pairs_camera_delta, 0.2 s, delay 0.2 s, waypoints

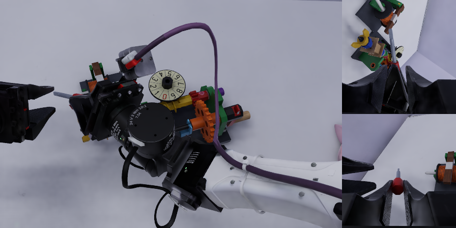R -150 -26 581, -68 -63 39, 64 -25 73, 15. L -205 -22 555, 15 -33 93, 6 -94 -35, 29. Camera 706, 5 -47 -88

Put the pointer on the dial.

R: position x=+0 y=+0 z=+0 rotation rx=-0.2 ry=+0.4 rz=-0.2 grip=-15 | L: position x=+5 y=-3 z=+16 rotation rx=+0.5 ry=+0.6 rz=-0.8 grip=+1
